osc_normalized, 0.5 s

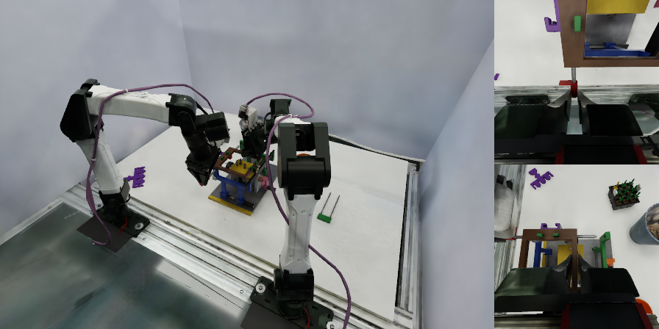R 347 15 154, 1 87 -50, 100 -1 -1, 11. L 176 70 139, 27 -1 -96, -1 -100 0, 13. Camera -290 -340 692, 68 37 -63, 47 -88 -1

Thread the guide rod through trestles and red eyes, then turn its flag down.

[0.000, 0.000, 0.000, 0.000, 0.000, 0.000, 1.00, 0.089, 0.001, 0.000, 0.000, 0.000, 0.000, 1.00]
